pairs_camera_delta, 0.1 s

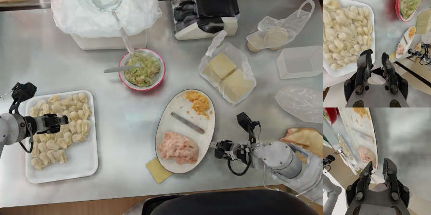R 183 137 959, -62 -6 78, 66 50 56, 30. L -310 43 859, 44 -7 90, 86 -27 -44, 25. Camera 1005, 0 -30 -95

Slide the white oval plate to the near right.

R: position x=-15 y=-3 z=+17 rotation rx=+0.1 ry=+0.0 rz=+0.1 grip=+1 | L: rotation rx=+0.1 ry=+0.0 rz=-0.1 grip=+1
